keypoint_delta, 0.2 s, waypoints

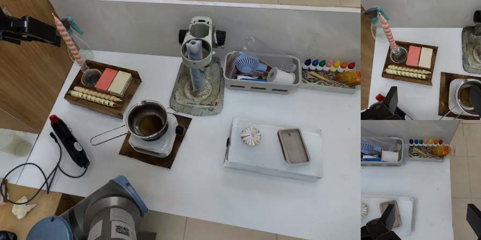R 392 358 233, 8 89 45, 99 -1 -16, 88. L -321 344 363, 10 88 46, 99 -2 -17, 88. Camera 753, -8 89 44, 100 9 0

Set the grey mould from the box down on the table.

R452588519483517445485519469
